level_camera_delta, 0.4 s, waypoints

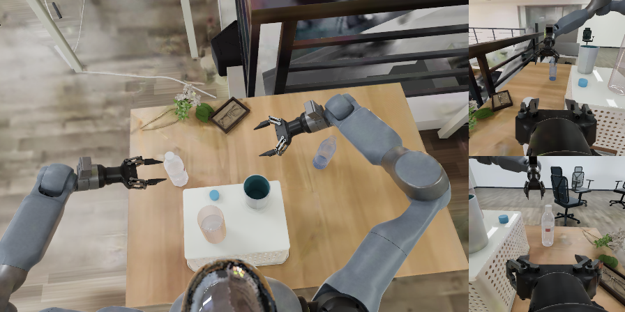R 58 1033 520, -85 51 -12, -15 -1 99, 98. L -247 998 405, 89 38 24, 26 0 -97, 59. Camera 1250, -2 91 41, 100 2 0

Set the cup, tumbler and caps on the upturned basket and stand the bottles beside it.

R339535492498476502501 L457505541500504501501
